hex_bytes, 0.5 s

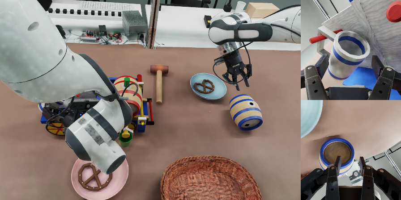R 513 628 682, 47 65 -60, 88 -40 26, 40. L -279 588 470, -70 15 70, 67 50 56, 74. Camera 745, 8 75 66, 99 -10 0

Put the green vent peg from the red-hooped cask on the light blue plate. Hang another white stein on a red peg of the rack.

8018008008047FE7F788A7D47234867FC6F280B22F
